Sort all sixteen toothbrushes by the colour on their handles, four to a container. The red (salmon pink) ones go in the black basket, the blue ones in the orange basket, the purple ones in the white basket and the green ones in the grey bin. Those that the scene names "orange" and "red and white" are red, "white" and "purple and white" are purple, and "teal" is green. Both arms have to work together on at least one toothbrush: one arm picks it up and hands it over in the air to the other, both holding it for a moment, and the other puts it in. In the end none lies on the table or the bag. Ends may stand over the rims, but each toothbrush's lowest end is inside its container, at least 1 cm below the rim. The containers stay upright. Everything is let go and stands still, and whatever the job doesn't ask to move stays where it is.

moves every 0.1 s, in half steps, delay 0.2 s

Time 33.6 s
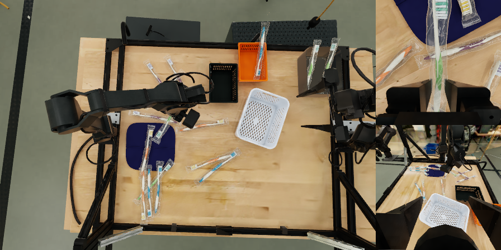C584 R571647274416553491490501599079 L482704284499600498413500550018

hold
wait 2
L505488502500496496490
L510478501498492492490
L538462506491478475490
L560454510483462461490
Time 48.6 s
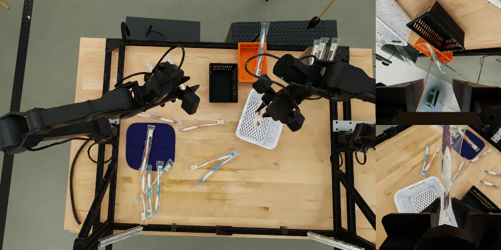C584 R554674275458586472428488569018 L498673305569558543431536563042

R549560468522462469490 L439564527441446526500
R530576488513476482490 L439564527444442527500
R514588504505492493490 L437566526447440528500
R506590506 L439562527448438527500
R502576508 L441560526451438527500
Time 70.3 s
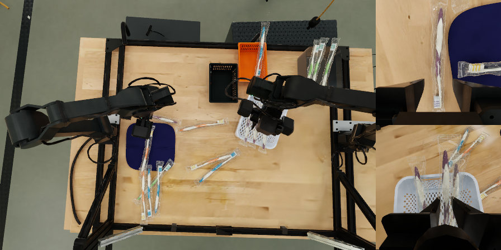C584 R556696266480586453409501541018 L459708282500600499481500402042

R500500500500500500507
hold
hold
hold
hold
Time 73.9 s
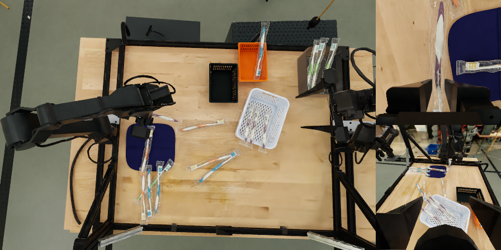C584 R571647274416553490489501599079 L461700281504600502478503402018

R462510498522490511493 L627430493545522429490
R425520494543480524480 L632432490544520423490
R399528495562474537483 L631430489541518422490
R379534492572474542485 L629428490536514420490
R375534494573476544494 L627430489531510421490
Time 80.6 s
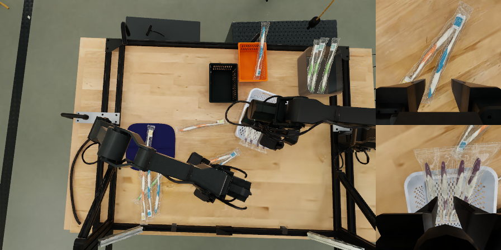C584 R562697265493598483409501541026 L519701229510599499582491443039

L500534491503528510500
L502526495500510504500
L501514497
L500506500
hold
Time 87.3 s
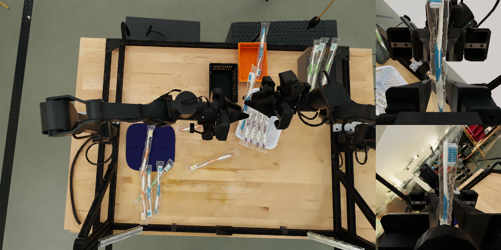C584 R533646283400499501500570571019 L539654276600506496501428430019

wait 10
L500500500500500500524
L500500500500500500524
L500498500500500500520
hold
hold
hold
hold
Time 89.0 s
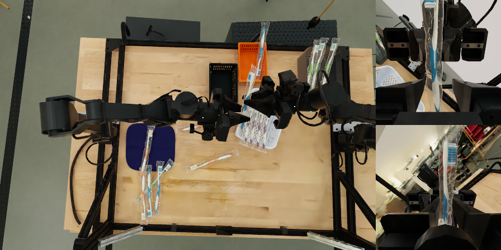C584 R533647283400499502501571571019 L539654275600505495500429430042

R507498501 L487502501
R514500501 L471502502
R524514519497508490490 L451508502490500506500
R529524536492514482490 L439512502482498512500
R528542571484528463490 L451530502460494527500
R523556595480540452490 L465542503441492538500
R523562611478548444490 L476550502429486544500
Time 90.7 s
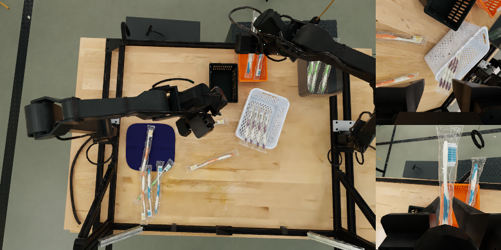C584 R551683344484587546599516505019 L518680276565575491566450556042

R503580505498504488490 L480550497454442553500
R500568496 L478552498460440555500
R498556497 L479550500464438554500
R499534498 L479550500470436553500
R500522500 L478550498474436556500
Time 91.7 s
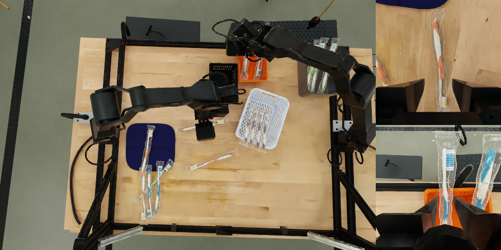C584 R553704349502590544600499498027 L508705275504597476486525596042

L501506497
hold
hold
hold
R500486496 L499508498510498501500
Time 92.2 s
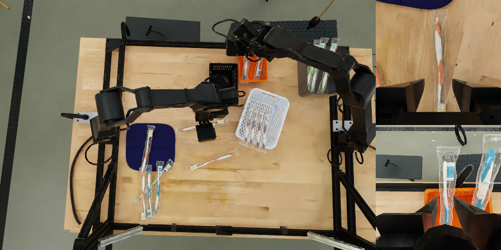C584 R553705349502590544600499498027 L508707274502597475484525595042

R501476490 L502514495518498504500
R504446475499494503500 L500528488528500505500
R504426459497488504500 L500538488535500506500
R512422431494466510518 L500540491528498505500
R520426409494448515518 L501538497515498503500
R526430394497432520528 L498528501
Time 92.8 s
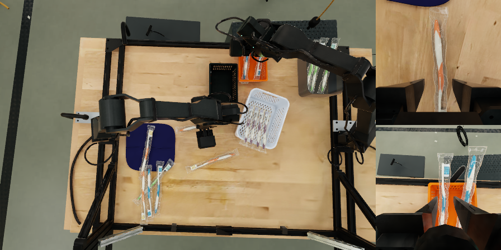C584 R554693343497590543600502504030 L508713272499600495484505599042

R525430390500428521518 L499518498
R529434388505424522525 L500508500500500500460
R528430386512424525516 L497504499501500502460
R527430384517422527513 L498498501500500500472
R528428386521422529505 L497500499500502500483
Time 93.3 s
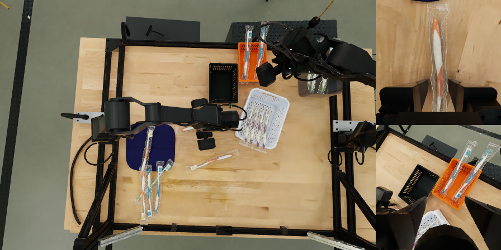C584 R560674317459586529579519558070 L508717273499600500483500599023

R530430385526424529500 L496502497500500500484
R531430387529426532500 L496504497499500503484
R529430392533430534500 L497490499
R529434397533434534500 L497476499
R522452424526452527500 L497454499
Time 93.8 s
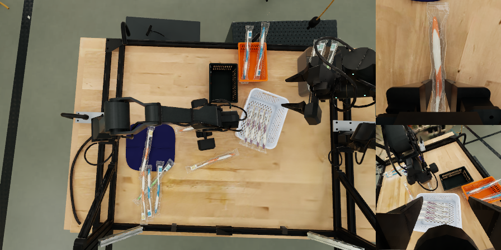C584 R567656288425566505521516597079 L508717272499600500483500599018

R513468449519468517500 L500434500
R505486476508486507500 L500440500
R503496494 L500458500
L500480500
L502492499
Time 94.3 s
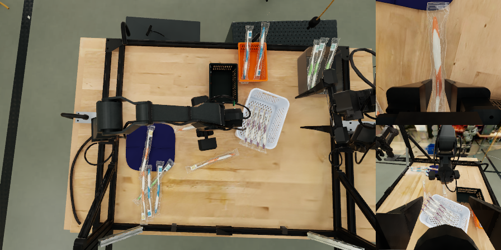C584 R571647274416553490488500599079 L508706272498600500483500599018

hold
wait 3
L501490506502496499490
L502478512503492498490
L512464542510470494490
L519458572516452491490
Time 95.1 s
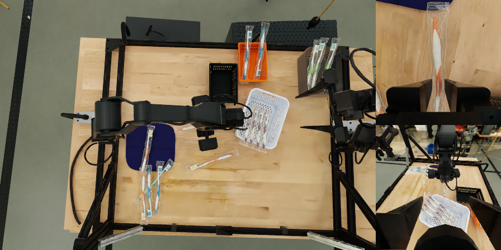C584 R571647274416553490488500599079 L508703272498600500482500598018

L529462601522430486490
L532468615526420481490
L533472621527414478490
L533472621526414476490
L533472621525416475490
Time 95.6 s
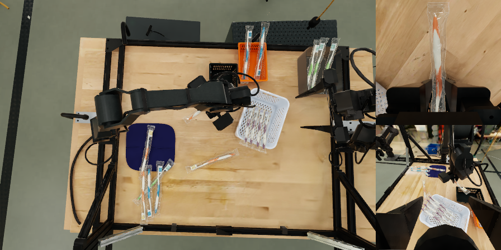C584 R571647274416553490488500599079 L515695294504598519435488575018

L531470620526416472490
L527484602524428473490
L524500588520438475490
L516536546513462486490
L509562516507480492490
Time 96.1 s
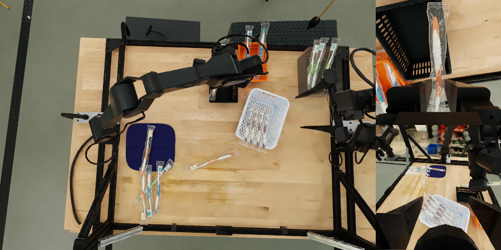C584 R571647274416553490488500599079 L523690322503590543401496514018

L503568498503494498490
L503560496
L501538497
L502522499
L500510500500498500514
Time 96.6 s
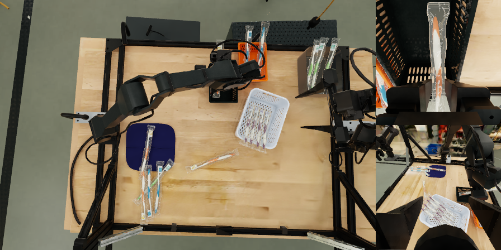C584 R571647274416553490488500599079 L524703325501587548400500502018

L498504501500498500509
L500500500500500500507
hold
hold
hold
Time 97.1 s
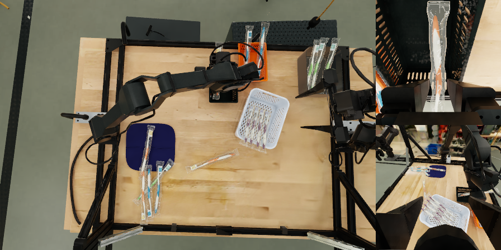C584 R571647274416553490488500599079 L524706324501588548400501501027

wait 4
L500486496
L499472489
L499450466497506499500
L497442445495514503500
L494464407487530510506
L494492382482544512506
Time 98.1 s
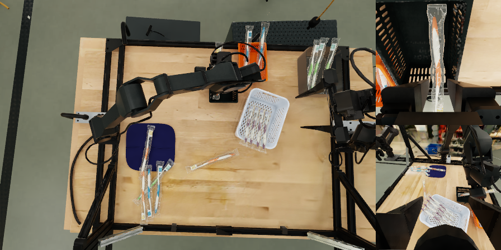C584 R571647274416553490488500599079 L524699320502588547400500504027

L495514361479556516509
L495518356478560517506
L494518354479560516507
L491518354479560516500
L491518354479560516500
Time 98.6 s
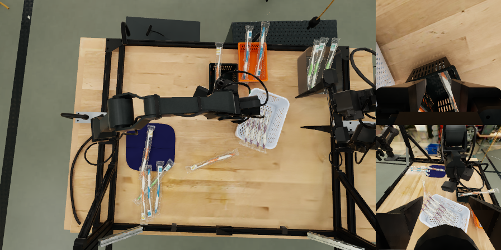C584 R571647274416553490488500599079 L523697289508595530411493545038

L491516356479560516500
L491518356479558516500
L491518356481558515500
L494526379484548512500
L495534404487538510500
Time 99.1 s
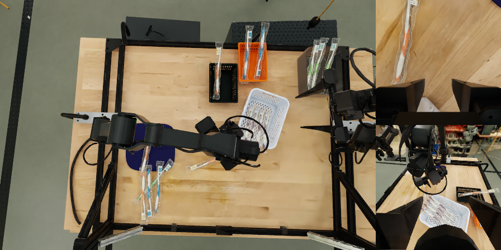C584 R571647274416553490488500599079 L520701253504600508445495584040

L498534451492522507500
L500528479497508502500
L501516497
L498508501
hold
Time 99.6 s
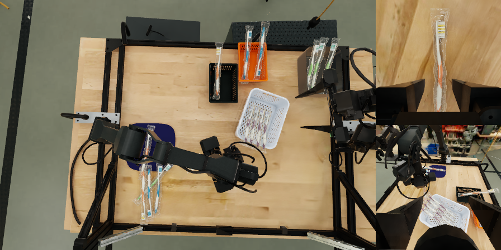C584 R571647274416553490488500599079 L519708237499600500466500594040

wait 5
L502512499
L501524497
L502538499
L500548500
L500540500
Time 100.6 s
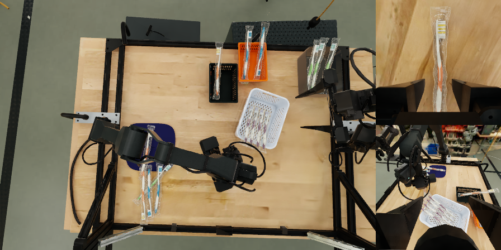C584 R571647274416553490488500599079 L519712237499600500466500594040

L500528500
L500512500500500500460
L498506501501500502460
L498504501501500502472
L499504498500502500484
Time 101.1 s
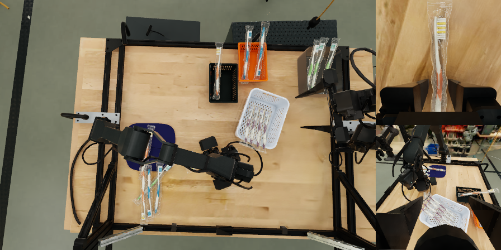C584 R571647274416553490488500599079 L519717238500600500465500594023

L499504498500502500484
L497506499501500502484
L497492499
L497478499
L497454499
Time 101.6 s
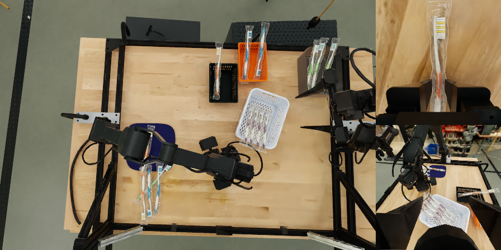C584 R571647274416553490488500599079 L519717238500600500466499594018

L500432500
L500442500
L501458502
L500482500
L502492499
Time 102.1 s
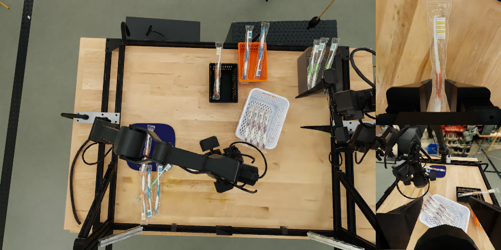C584 R571647274416553490488500599079 L519706237498600500466499594018

hold
hold
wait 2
L501488506
L500478512500496500490
L503464542504484495490
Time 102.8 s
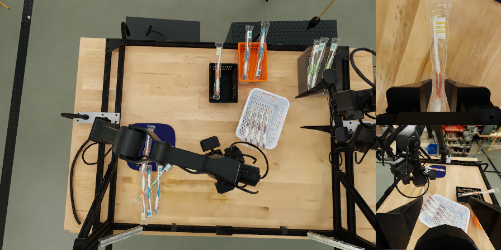C584 R571647274416553490488500599079 L519704237499600500466499594018

L507454570508474493490
L513460605513462490490
L515466625514456488490
L512472633515452489490
L515474634516450487490
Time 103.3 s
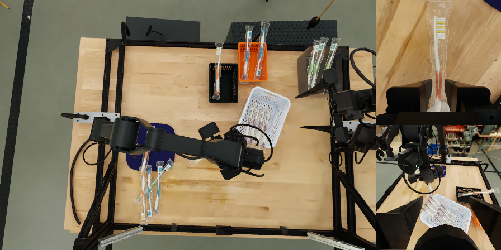C584 R571647274416553490488500599079 L521696253503600506448496585018

L514478632516450487490
L513478635516450487490
L514482636516450488490
L513486635516450488490
L515488634518450488490
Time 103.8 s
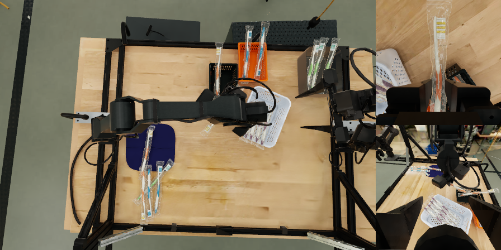C584 R571647274416553490488500599079 L525690286508597523416494555018

L515490634518450488490
L513502621516454488490
L510512609515458489490
L508536567509470492490
L507554533505482497490
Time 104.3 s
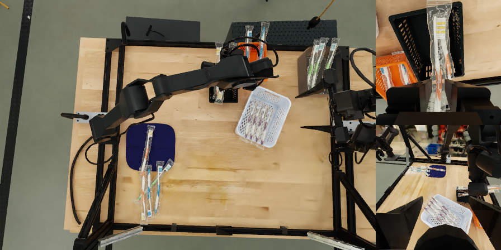C584 R571647274416553490488500599079 L529689319504592540401498515018

L504558507502494499490
L501554497
L500536496
L502520499
L502506499502500499514
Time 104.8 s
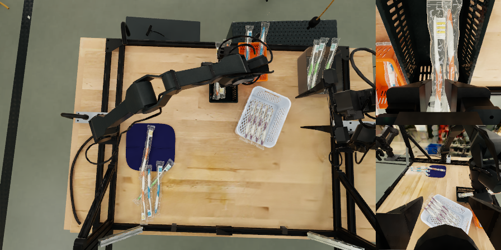C584 R571647274416553490488500599079 L530702325501590543400500503018

L500502500502500499509
L498500501501500502507
hold
hold
hold
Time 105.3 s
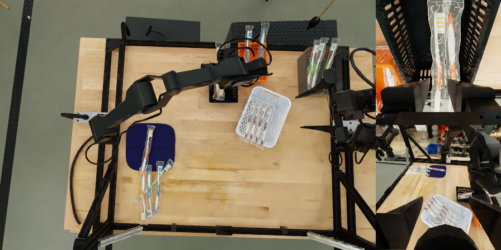C584 R571647274416553490488500599079 L530703325502590544400500504027

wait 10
L500488496
L501474493
L492460473498500497500
L484448454497502495500
L465466425492504493500
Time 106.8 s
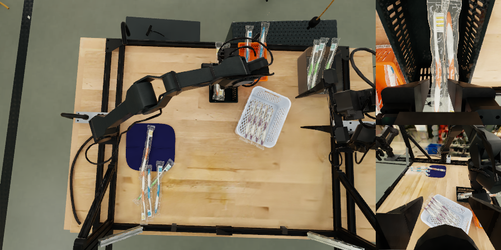C584 R571647274416553490488500599079 L529700323501590544400499504027

L454486405486504492500
L443506390483504491500
L438510386483504491500
L436514382483504494505
L436512382483504494505
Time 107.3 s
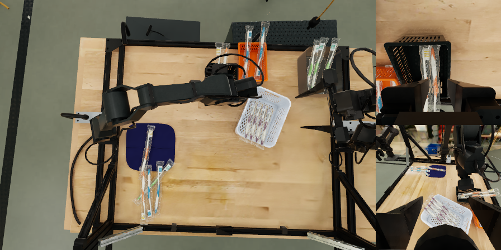C584 R571647274416553490488500599079 L519694302508593536400506506027

L435514380482504496505
L436514382482504496500
L435512383481502499500
L435512383482502501500
L434512381483502503500
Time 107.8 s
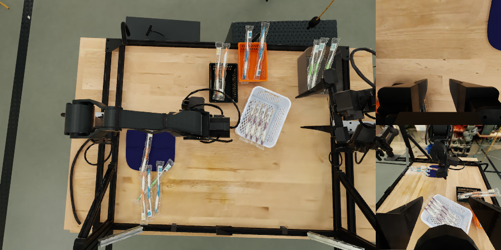C584 R571647274416553490488500599079 L503696273513597522401511508032

L434512381484502504500
L434510381485502506500
L432512382486502508500
L432510382487500510500
L432510382487500510500
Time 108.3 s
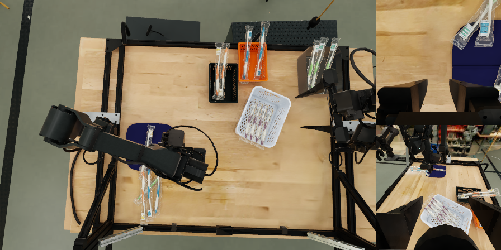C584 R571647274416553490488500599079 L486698244510599509401510508032

L433510384490500510500
L436512385491500512500
L449520409492500511500
L460530433495500507500
L478530464
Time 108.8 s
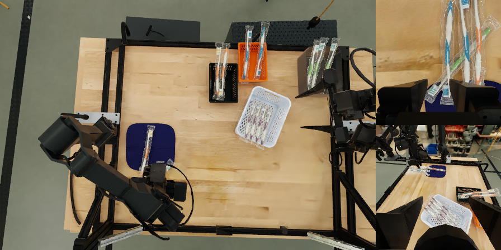C584 R571647274416553490488500599079 L470701215502600501400502507032

L493526483
L499514498
L498506501
hold
hold
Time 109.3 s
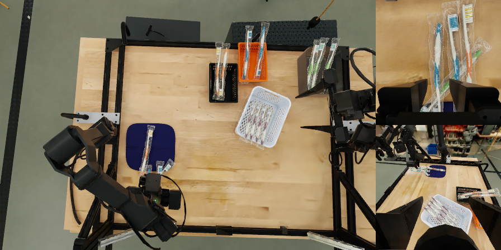C584 R571647274416553490488500599079 L466707209500600500400500507032

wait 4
L501512497
L501526497
L503542498
L503552496
L502542499
L500528500
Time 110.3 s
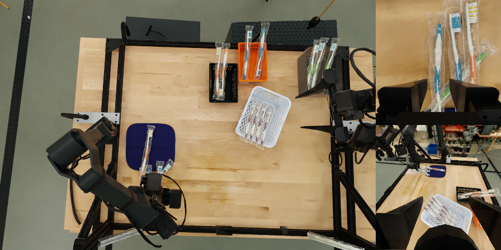C584 R571647274416553490488500599079 L466712208500600500400500507032

L500512500498498501468
L500504500498498501468
L502500499500500500480
L500500500500500500483
L501500502500500500483
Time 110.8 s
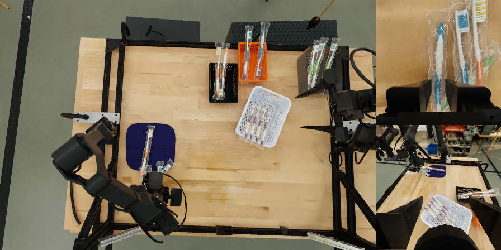C584 R571647274416553490488500599079 L467717208500600500400500507018

L500500500500500500483
L498488501
L500474500
L500450500
L498434501
L500442500
L501458502
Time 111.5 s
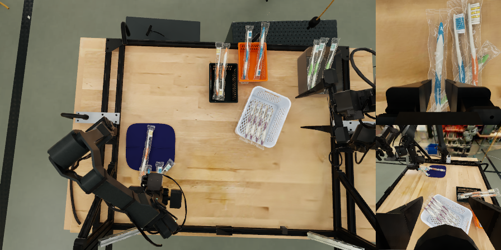C584 R571647274416553490488500599079 L467711208500600499400500507018

L501480502
L500492500
hold
hold
hold
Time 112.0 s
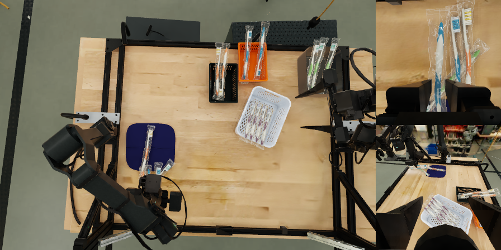C584 R571647274416553490488500599079 L467703208500600500400500507018

L505490504500502496490
L509480509498504492490
L535464526494514473490
L556452542493524456490
R482504496490502506495 L579446559496532436490
R466508492481504511495 L591444568499532425490
R429518484462504521483 L595446575511526421490
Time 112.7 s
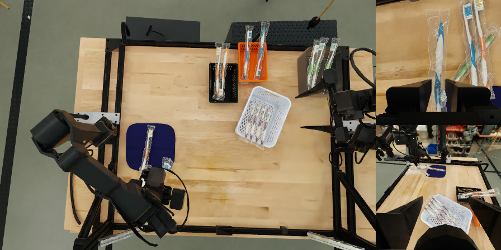C584 R570647274416553490489501599078 L475696214521598494404522518018

R402524477447504528486 L595442575519520419490
R385530470433498528484 L594440578529508420490
R382532470428492527491 L594440583535500423490
R382532470430486523494 L592440583541488429490
R387530469435482518500 L592440583544478432490
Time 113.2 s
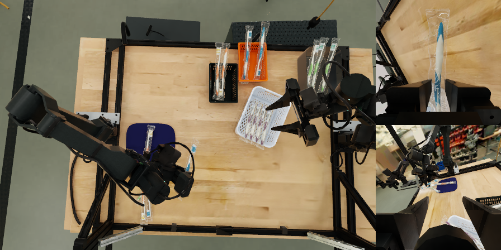C584 R549653270407529476488538591056 L499682232577564496443571542018

R402520472454486512500 L585444578543468442490
R417512471468488509500 L579448575541464450490
R434502475487494505500 L557462553529472466490
R443502477 L538474536520478478490
R462498485 L518488515509490491490
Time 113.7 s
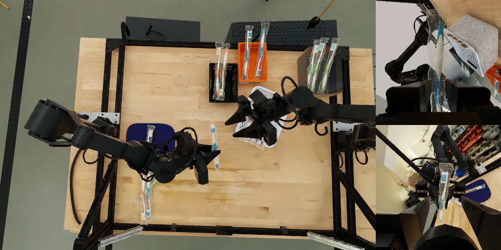C584 R524659262409503459473570566053 L521669251595514528472574561018

R474500490 L506498506
R489502497500502500460
R497500499500500500460
R501502502500500500460
R500500500500500500480
